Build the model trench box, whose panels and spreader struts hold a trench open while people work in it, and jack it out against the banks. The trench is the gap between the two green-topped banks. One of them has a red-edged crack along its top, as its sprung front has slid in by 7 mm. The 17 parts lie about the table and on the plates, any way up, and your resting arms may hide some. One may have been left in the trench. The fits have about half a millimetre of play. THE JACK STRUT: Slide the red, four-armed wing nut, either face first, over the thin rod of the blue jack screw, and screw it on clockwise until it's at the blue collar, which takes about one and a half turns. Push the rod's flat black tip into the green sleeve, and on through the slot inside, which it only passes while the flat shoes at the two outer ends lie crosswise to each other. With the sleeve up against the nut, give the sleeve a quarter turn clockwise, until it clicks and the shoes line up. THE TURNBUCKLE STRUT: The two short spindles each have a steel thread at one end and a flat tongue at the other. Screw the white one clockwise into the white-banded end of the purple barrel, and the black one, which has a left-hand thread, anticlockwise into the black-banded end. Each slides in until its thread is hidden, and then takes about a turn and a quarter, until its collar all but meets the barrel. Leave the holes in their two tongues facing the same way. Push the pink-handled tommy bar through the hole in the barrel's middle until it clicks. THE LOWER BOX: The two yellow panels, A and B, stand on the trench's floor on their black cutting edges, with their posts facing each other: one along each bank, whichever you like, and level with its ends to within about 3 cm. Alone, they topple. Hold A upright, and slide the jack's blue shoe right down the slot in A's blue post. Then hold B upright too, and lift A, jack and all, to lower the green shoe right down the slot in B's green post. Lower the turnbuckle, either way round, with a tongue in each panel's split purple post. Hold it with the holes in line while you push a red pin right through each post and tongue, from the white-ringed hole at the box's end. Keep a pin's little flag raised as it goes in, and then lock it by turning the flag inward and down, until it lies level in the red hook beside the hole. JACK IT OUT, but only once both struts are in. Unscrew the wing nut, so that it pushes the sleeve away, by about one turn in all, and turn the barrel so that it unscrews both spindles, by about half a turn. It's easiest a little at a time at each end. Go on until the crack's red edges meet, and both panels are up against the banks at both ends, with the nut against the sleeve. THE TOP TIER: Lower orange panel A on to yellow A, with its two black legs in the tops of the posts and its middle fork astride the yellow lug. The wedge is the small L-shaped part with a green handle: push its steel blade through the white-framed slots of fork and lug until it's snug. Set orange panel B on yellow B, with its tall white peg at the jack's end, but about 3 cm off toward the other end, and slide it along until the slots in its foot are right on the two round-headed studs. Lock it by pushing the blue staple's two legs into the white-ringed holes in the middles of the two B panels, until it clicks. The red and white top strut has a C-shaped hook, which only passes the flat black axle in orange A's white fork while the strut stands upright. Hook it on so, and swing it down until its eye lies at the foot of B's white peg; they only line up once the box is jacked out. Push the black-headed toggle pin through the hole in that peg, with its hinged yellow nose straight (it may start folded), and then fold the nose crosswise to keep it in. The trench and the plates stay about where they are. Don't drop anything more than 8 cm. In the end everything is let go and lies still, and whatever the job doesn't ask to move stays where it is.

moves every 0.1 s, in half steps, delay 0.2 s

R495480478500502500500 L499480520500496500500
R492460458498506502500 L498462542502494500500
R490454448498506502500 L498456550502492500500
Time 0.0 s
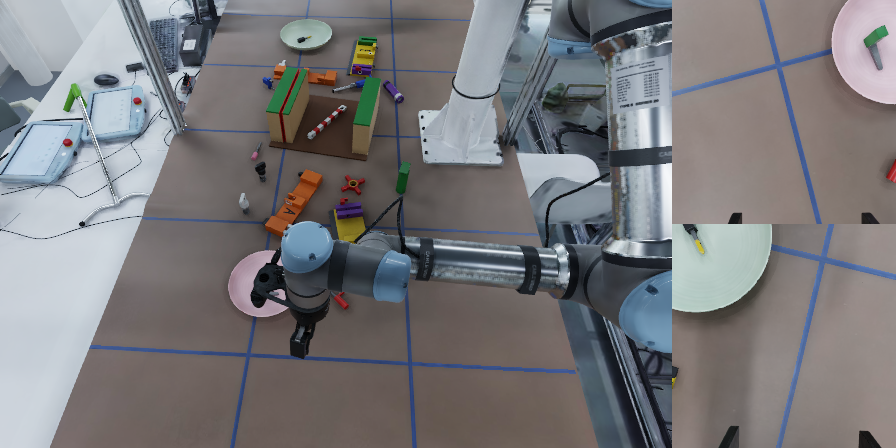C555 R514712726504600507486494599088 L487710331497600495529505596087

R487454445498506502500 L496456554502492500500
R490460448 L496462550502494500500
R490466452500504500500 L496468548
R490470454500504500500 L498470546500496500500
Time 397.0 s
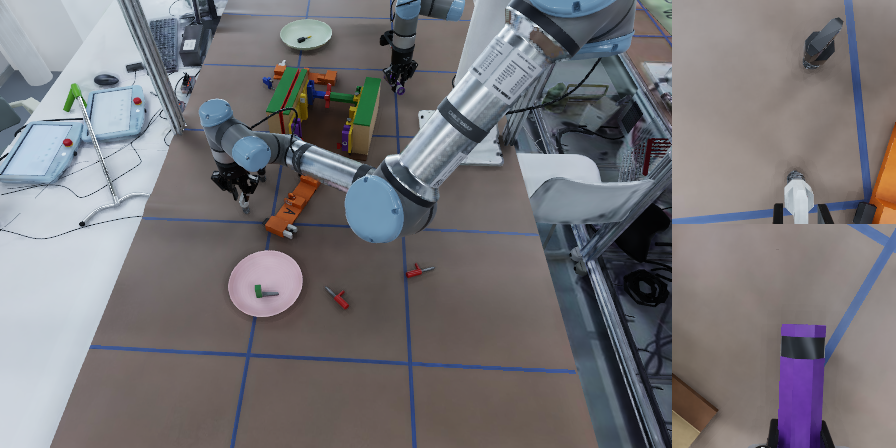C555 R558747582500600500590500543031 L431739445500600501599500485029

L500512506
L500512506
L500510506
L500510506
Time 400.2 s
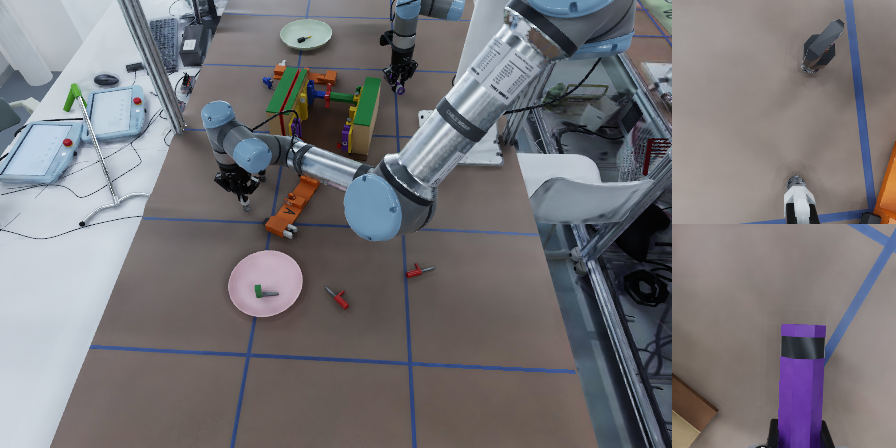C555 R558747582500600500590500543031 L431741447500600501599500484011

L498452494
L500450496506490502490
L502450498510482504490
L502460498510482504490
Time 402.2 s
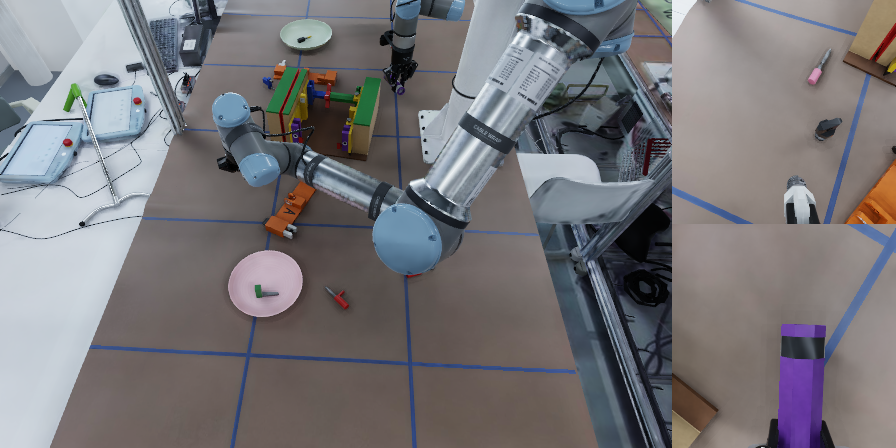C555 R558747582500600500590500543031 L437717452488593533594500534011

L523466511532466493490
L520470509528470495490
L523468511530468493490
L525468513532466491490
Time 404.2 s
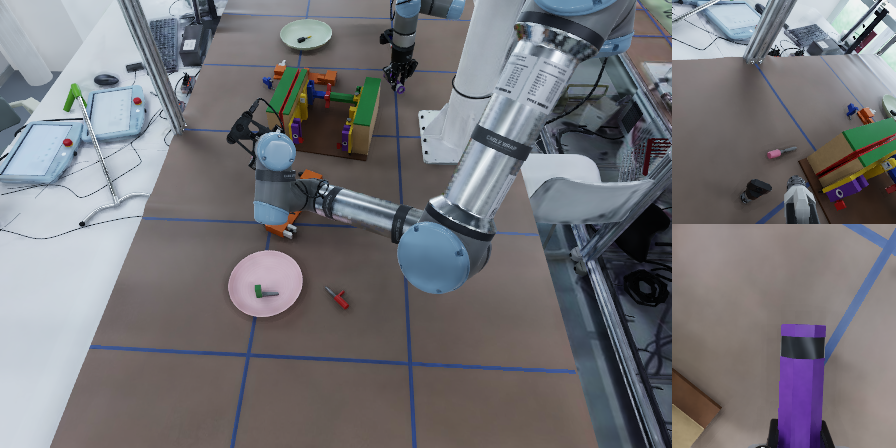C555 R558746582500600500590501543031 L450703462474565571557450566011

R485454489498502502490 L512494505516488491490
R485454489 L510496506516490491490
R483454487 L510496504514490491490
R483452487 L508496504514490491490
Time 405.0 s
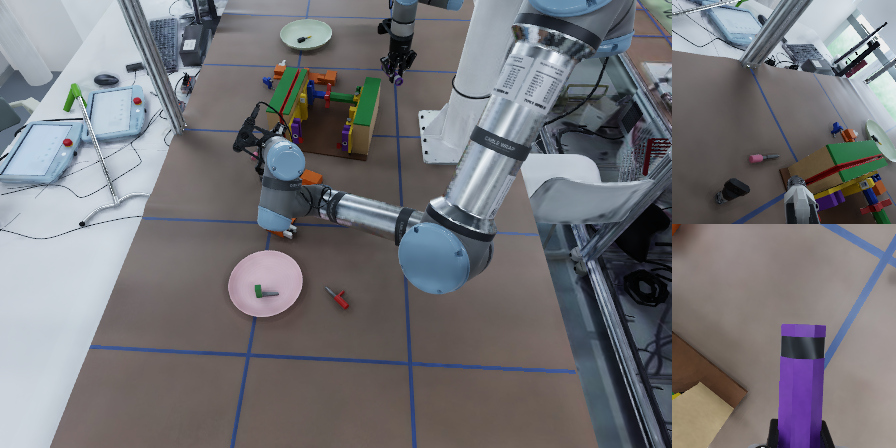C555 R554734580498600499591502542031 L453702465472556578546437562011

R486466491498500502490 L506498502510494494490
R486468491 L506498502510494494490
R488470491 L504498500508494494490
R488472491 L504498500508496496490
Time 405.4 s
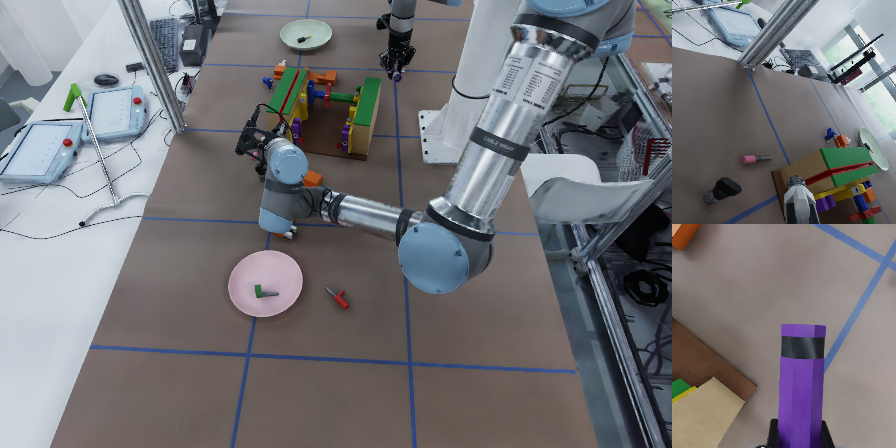C555 R553730578497600499591503542031 L454701466471553580543433560011

R490474490 L504498500506496496490
R490478492 L504500500506496496490
R490480492 L504500500506496496490
R492482492500500502490 L504500500506496496490
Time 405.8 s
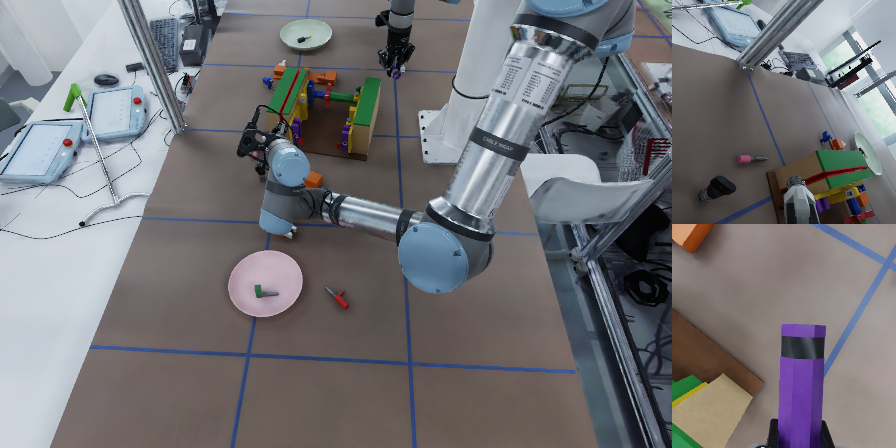C555 R551727577497600498591503542031 L455701466471551581540430559011

R492482494 L502500500506496498490
R492484494 L502500498504496498490
R492486494 L502500498
R494486496 L502500498504498498490
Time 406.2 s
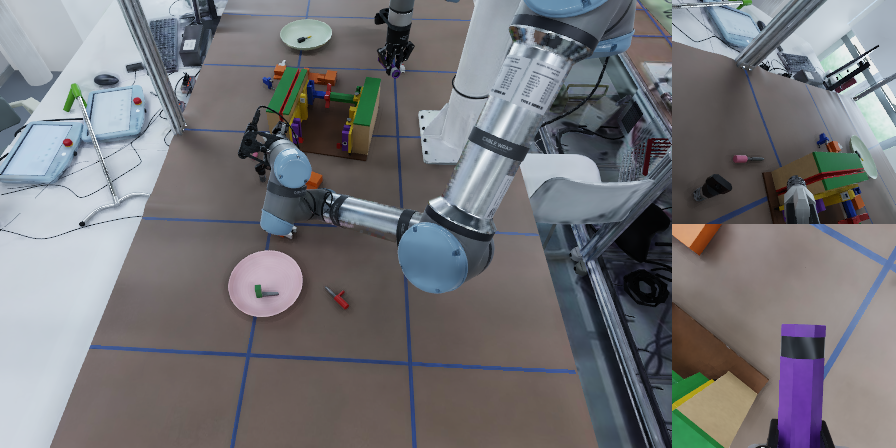C555 R550725576497600498591504542031 L455701467471550582538428558011

R494488496
R494488496
R496490496 L500500498502498498490
R496490496 L500500500
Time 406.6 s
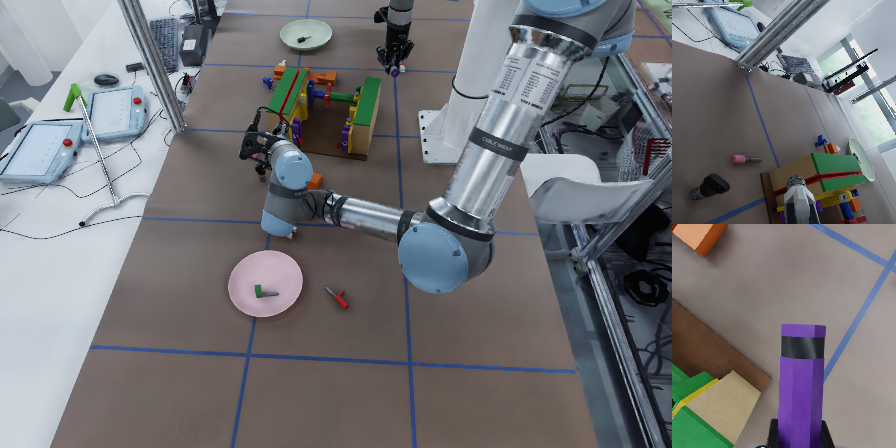C555 R550723576496600498591504542031 L455701467470548582537427557011

R496490496 L500500500
R496490496 L502498502502498498490
R496490496
R496490496498500502490 L502498504
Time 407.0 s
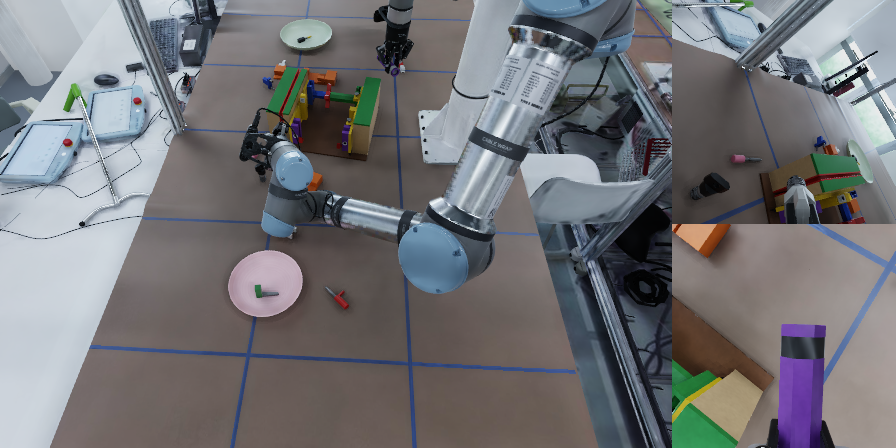C555 R549722576496600498591504542031 L455701466470548582536426556011

R496490496 L502498504
R496492498 L502498504502500500490
R496492498 L502498502
R496492498 L502498502502500500490
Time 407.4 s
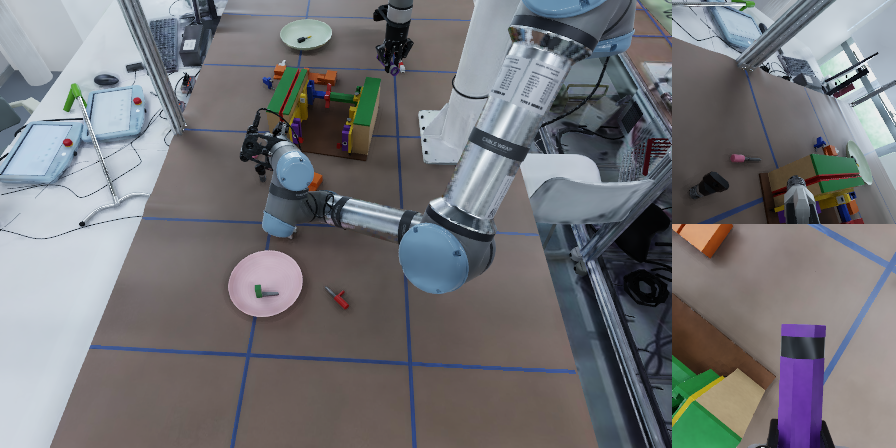C555 R549721575496600498591504542031 L456701467470548582535425556011

R496494498
R496496498
R498496498
hold
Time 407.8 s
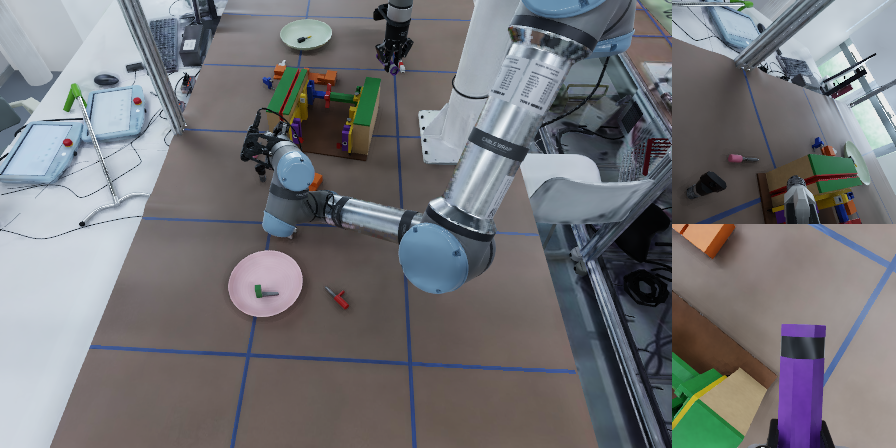C555 R548721575496600498591505542031 L456700467470547583535425556011

hold
R494488494 L500500502504498498490
R488480491 L502500504508496496490
R481472487 L504498506510494494490
R479466485498502502490 L506496508512494491490
R477464483 L506496510514494491490
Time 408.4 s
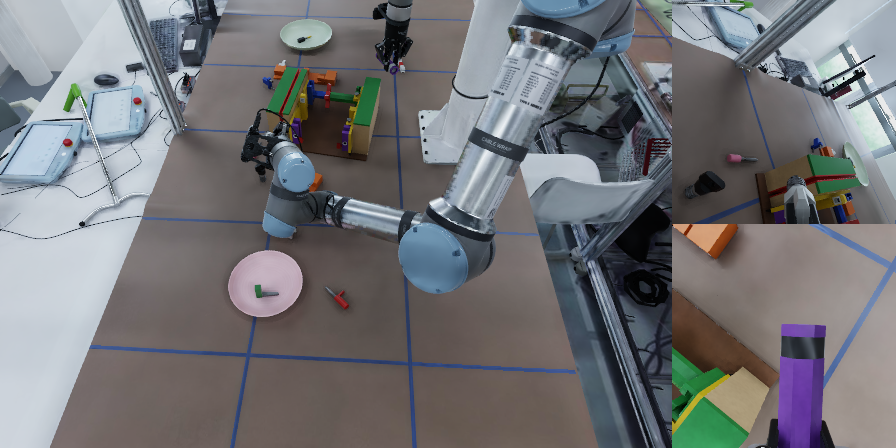C555 R548719574495600498591505542031 L456700467469546583534424555011

R477462483 L506496510514494491490
R475462481 L506496510514494491490
R479466485 L506496510512496491490
R477468483 L506494510512496491490
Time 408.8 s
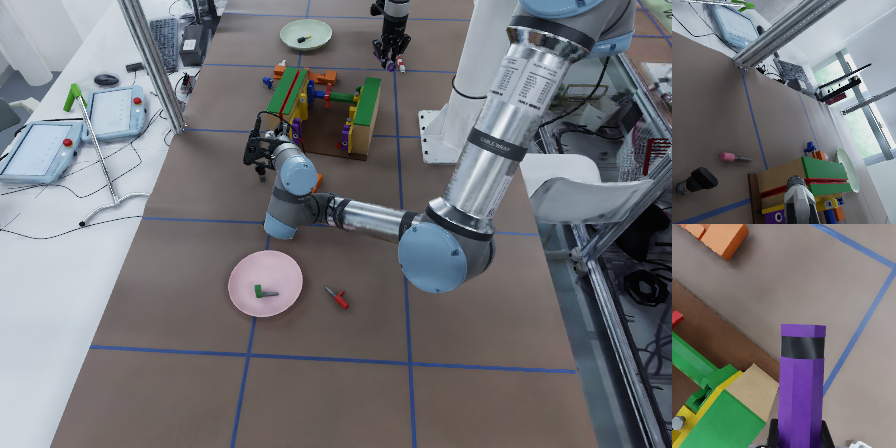C555 R545715573495600497591506541031 L457700468469543585530420551011

R477468483 L506494510512496491490
R475466481498500502490 L506494510514496491490
R473466481 L507494512514494491490
R473466479 L507496512514494491490
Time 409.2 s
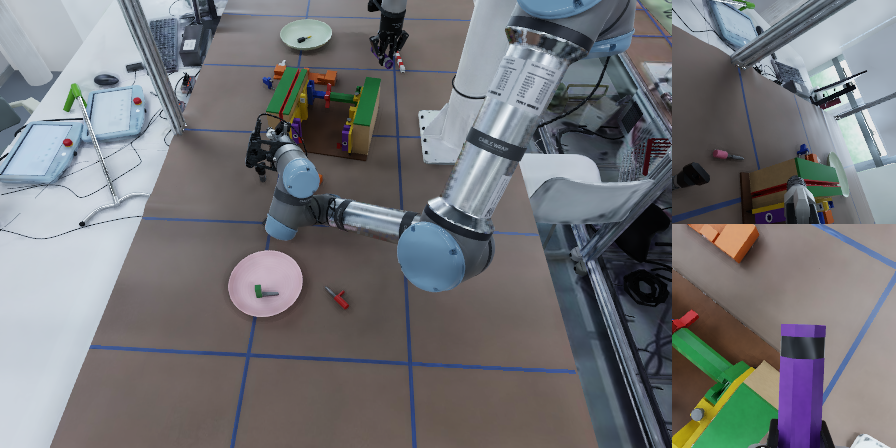C555 R542711570494600497591506541031 L458700469469540586526416548011

R473466479 L507496512514494491490
R473466479498502502490 L507496512514494491490
R477472483 L504496510514496493490
R475474483 L504496510514496493490
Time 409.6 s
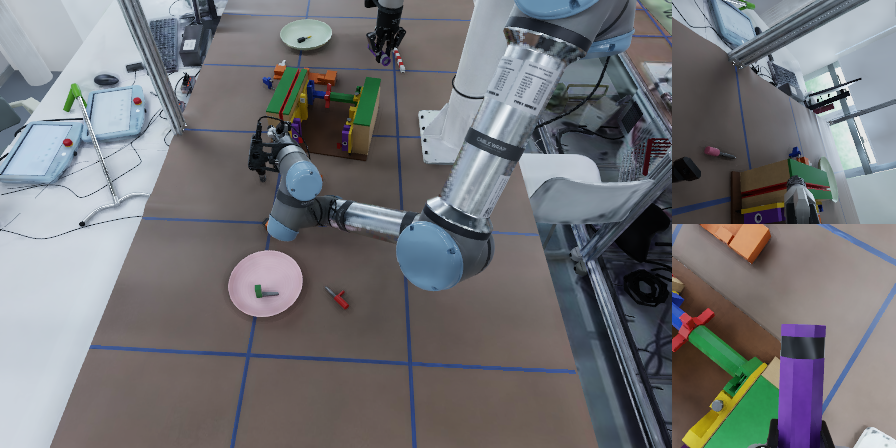C555 R539707568494600496591507541031 L458699470468536588522413544011

R473474481 L504494510514496493490
R471474479 L504494510514496491490
R469472477500500502490 L505494512514496491490
R469472477 L505494512514496491490
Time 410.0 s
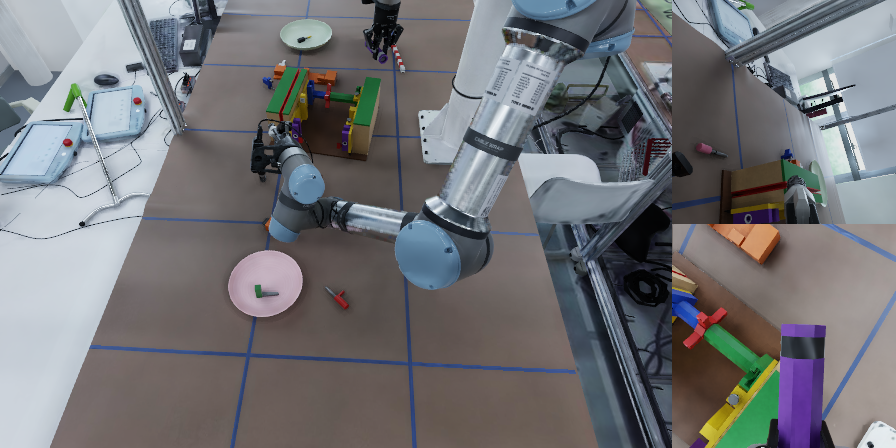C555 R536704566493600495591508540031 L459699471467532589519410540011

R469472477 L505496512514496491490
R469472477500500502490 L505496512514496491490
R473476481 L504496510512498491490
R473476479500502502490 L504496510512498491490
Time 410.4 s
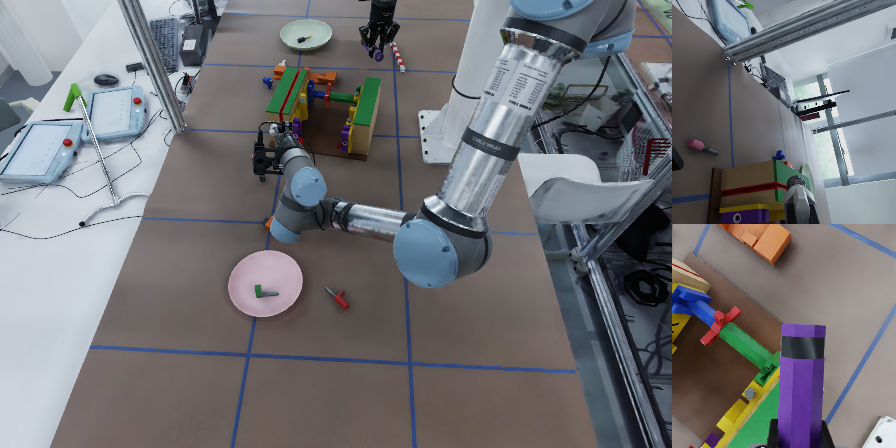C555 R532699563492600495591509540031 L460698472467528590514407534011

R471478479 L504496510514498491490
R469478477498502502490 L505496512514498491490
R467476476 L503494512514496491490
R467476476 L503494512514496491490
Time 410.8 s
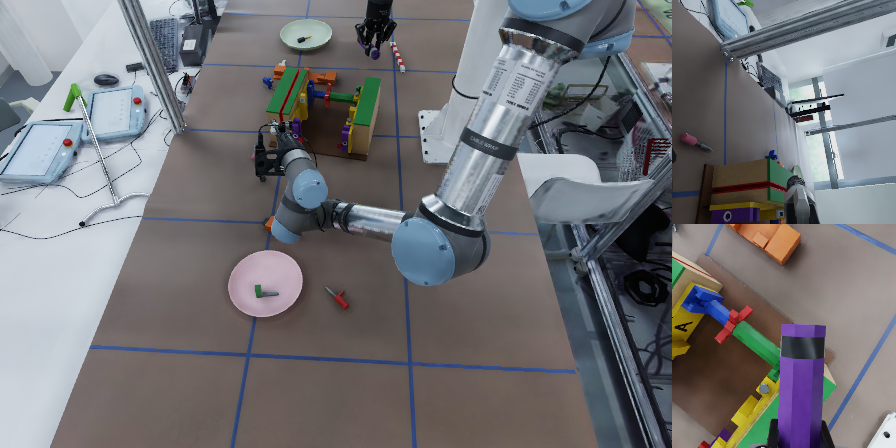C555 R529696560491599495591510540031 L460698473467525591510405529011

R465476476 L503494512514496489490
R465476476500500502490 L505494512516498489490
R471480479 L502496510514498491490
R469480477500500502490 L502496510514498491490
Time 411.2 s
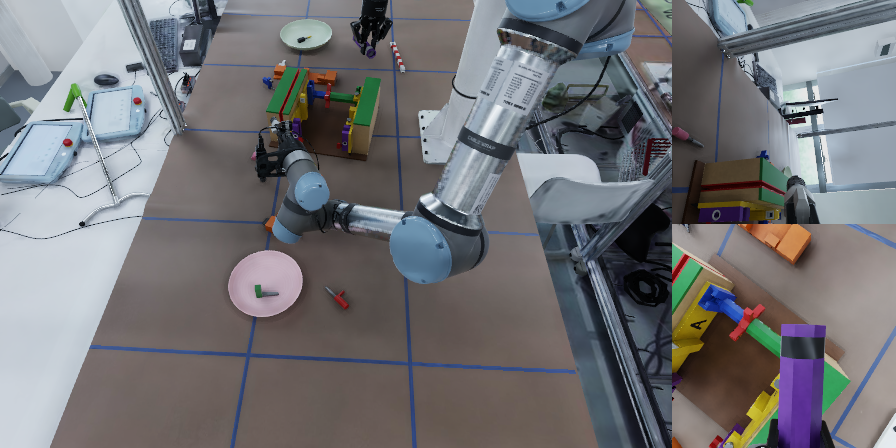C555 R526694558491599494591511540031 L461698474466521592507403525011

R469482477 L502496510514498491490
R467482476498502502490 L503496512514498491490
R465482474 L503496512514498491490
R465482474 L503494512514498491490
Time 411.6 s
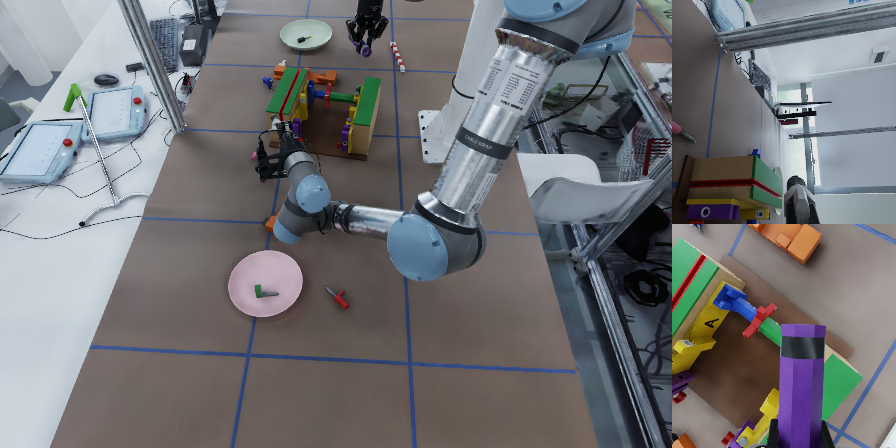C555 R521690555490599494591512540031 L461697475466517593502402518011

R463480474498502502490 L503494512514498491490
R463480474 L503494512514498489490
R469484477 L503496512512498491490
R469484475 L502496510512500491490
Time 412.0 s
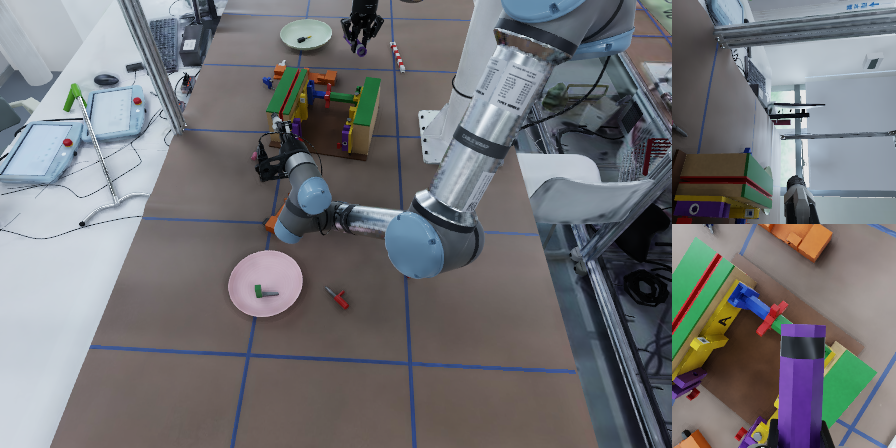C555 R517688552489599493591513539031 L461697477466513593498401513011

R467486476500500502490 L500496510510500494490
R465486474 L500496510510500494490
R463486474500500504490 L500496510510500494490
R463486472 L500496508510500494490
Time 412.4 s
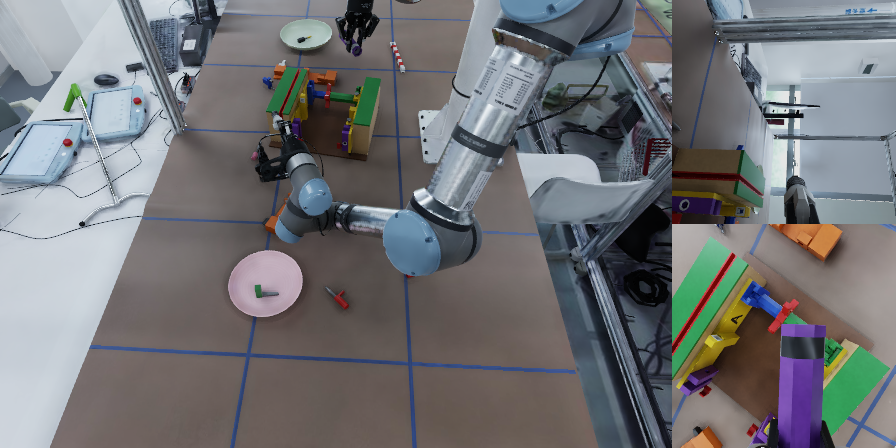C555 R513686549488599493591514539031 L462696478466509593495400508011

R461486472 L500496508510500494490
R461486472498502502490 L500496508510500494490
R467488476 L500496508508500496490
R467488476 L500496506509498486490
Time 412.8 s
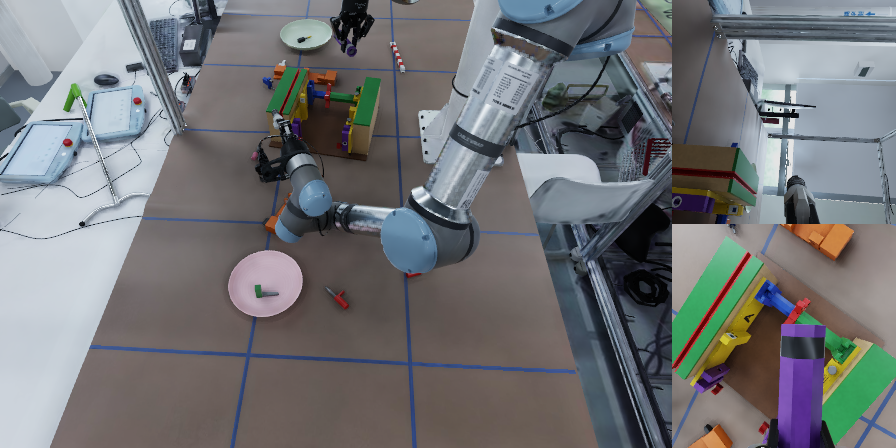C555 R509684546487599493591515538031 L462696478466507594492400504011

R465490474 L500498504513498475490
R463490472498500502490 L500498504514498465490
R461490470 L500498502516498459490
R461490470 L500498502516498457490
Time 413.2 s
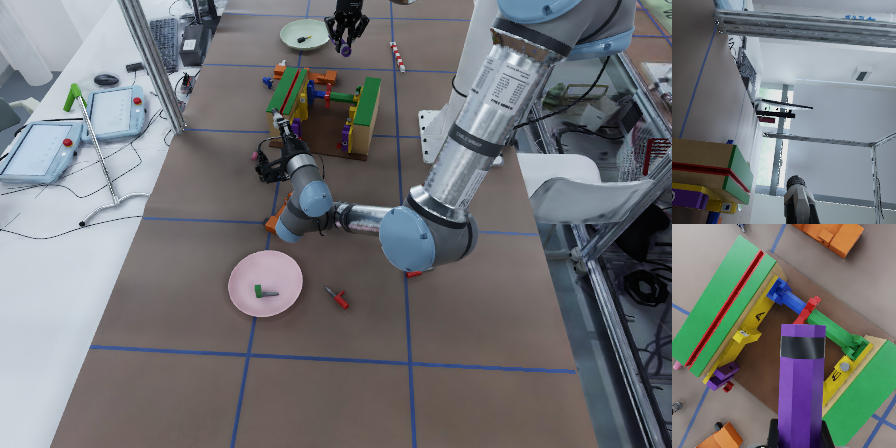C555 R505683543487599492591515538031 L462696479466505594488401501011

R461490470498500502490 L500498502518498455490
R461490470 L500498502518498455490
R465492474 L500498502514498461490
R465494474498502502490 L500500502514498461490
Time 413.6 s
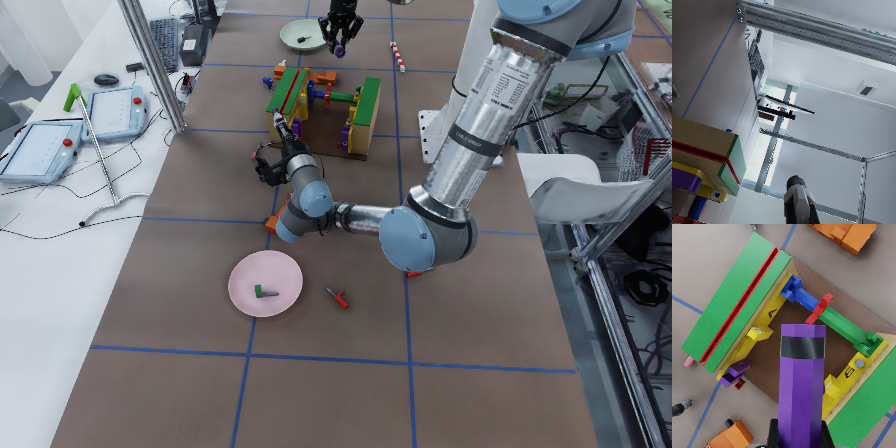C555 R500681539486599492591516538031 L462696479466504594469405493011

R465496474 L500500502514498459490
R463496472 L500500502516498457490
R461496472498502504490 L500498502516498455490
R459496470 L500498502516498455490
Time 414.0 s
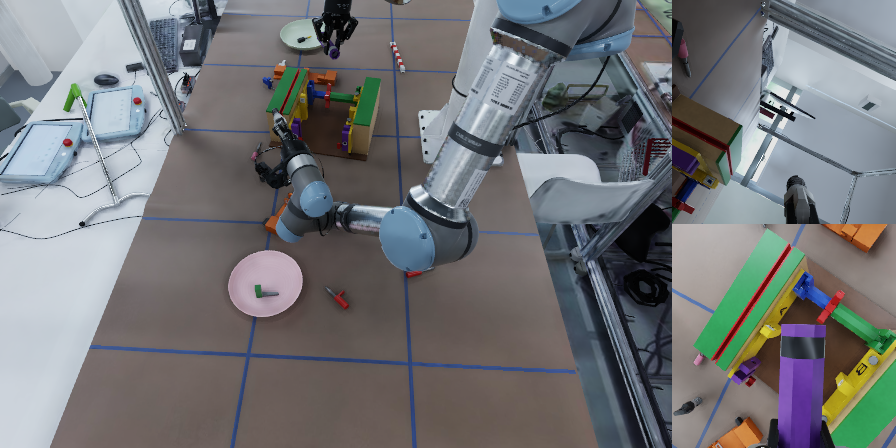C555 R497680536485599491591517537031 L462696479465504594456411488011

R459496470 L500498502518498453490
R459496470 L500498502518498453490
R465496474 L500500500514498461490
R465498474 L500500500514498461490
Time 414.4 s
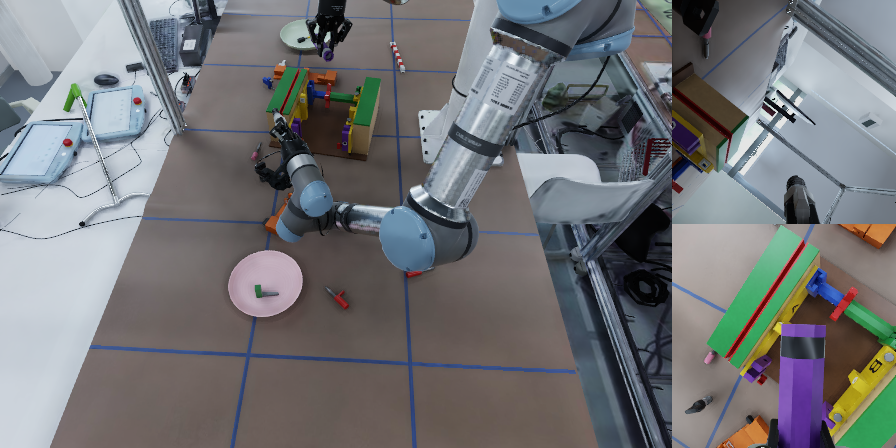C555 R492680533484598491591518537031 L462696479465504594438424481011

R465500474498500502490 L500500500514498461490
R463502472 L500500500516498457490
R461502470 L500500500516498455490
R459504470498500504490 L500500502516498453490
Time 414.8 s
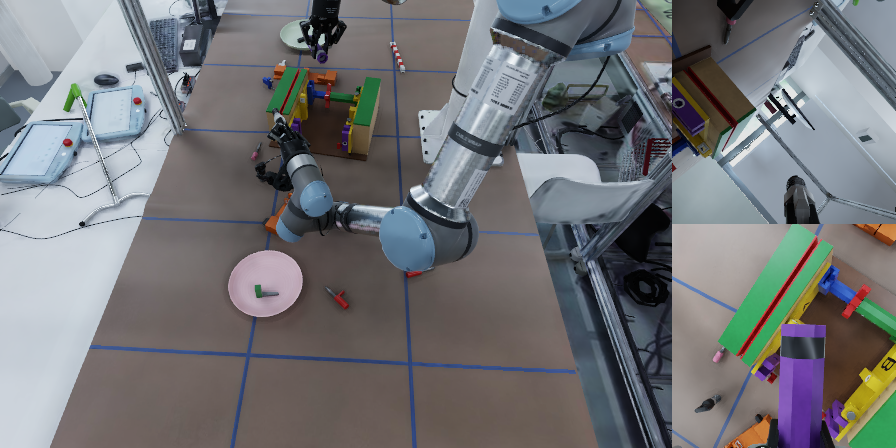C555 R487679529483598491591519536031 L462696479465504594426437476011

R459504470 L500500502516498453490
R459504470 L500500502516498453490
R465502474 L500498500514498461490
R465504474498502502490 L500498500514498461490
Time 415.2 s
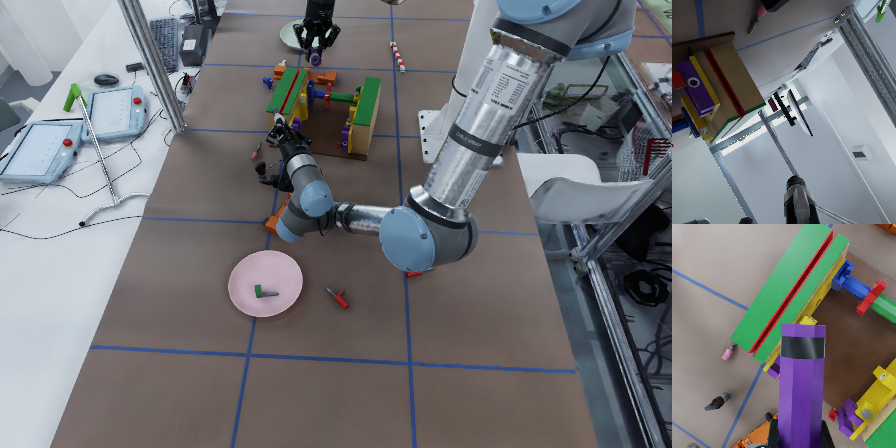C555 R483680526482598490591520536031 L462696479465505594416454471011

R465506474 L500498500514498461490
R463508472 L500498500516498457490
R461510472498502502490 L500498500516498455490
R459510470 L500498500518498455490
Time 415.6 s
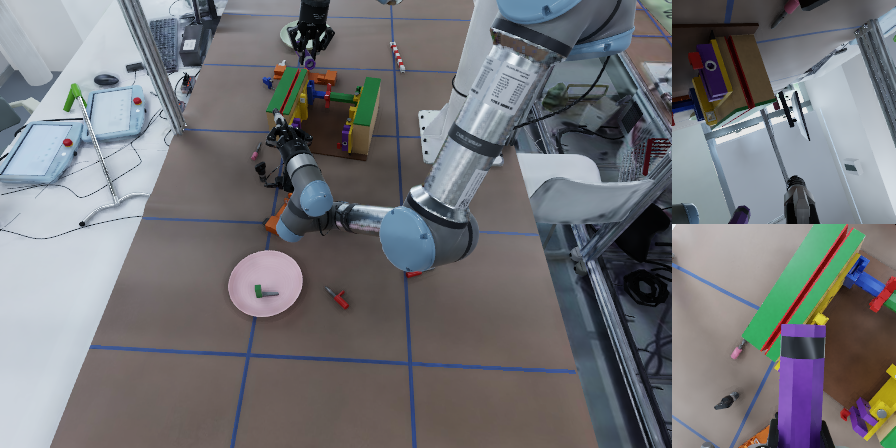C555 R479680523481598489591521536031 L462696479465505594410470468011

R459510470498502504490 L500498500518498455490
R459512470 L500498500518498455490
R465510474 L500498500514498461490
R465512476 L500500502514498459490
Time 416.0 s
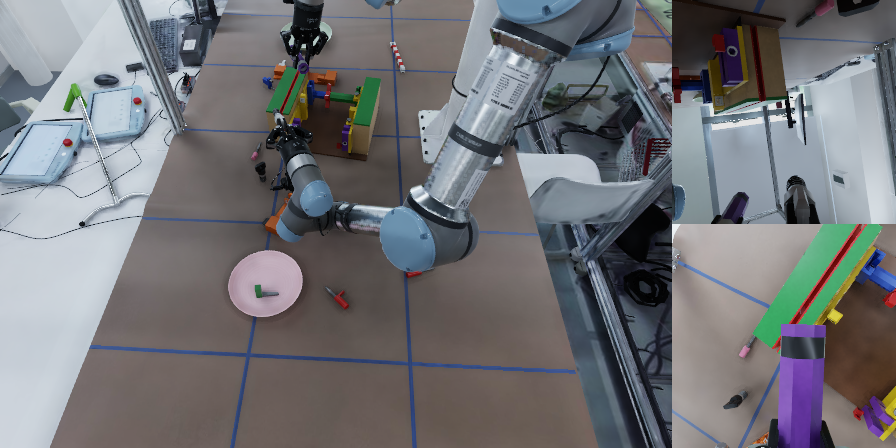C555 R475681520481597489591522535031 L462696479465505594407488466011

R465514476498500502490 L500500502514498459490
R465516474 L500500502514498457490
R463518474498500504490 L500498502516498455490
R463520472 L500498502516498455490
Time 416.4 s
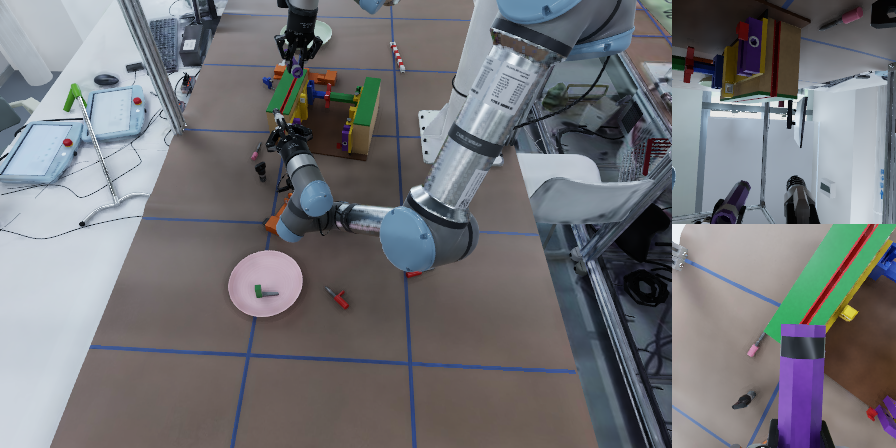C555 R470682517479597489591523535031 L462696479465505594407506465011

R463520472498502504490 L500498500518498453490
R463522472 L500498500518498453490
R467518476 L500498500514498461490
R469522477 L500498500514498461490
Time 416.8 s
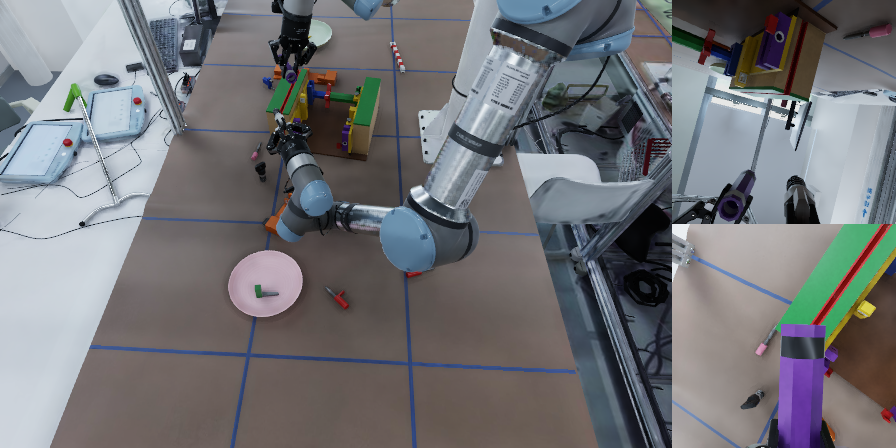C555 R466685513478597488590525535031 L462696479465505594411528465011

R469524477498502502490 L500498500514498461490
R469528477 L500498500516498457490
R469528477496502504490 L500498500516498457490
R471528479 L500500500516498457490
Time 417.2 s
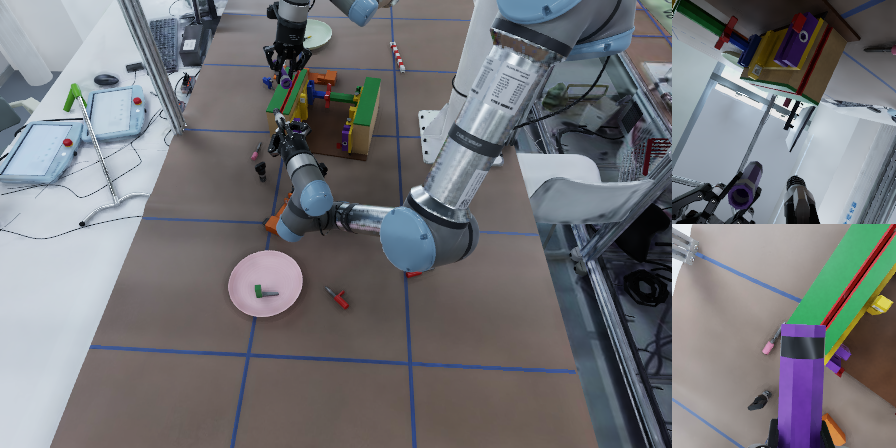C555 R462687510477597488591526534031 L462696479465505594417545467011

R473528479 L500500500514498459490
R477528479 L500498500512498463490
R479526481 L500498500512498465490
R481524483 L500498500511498469490
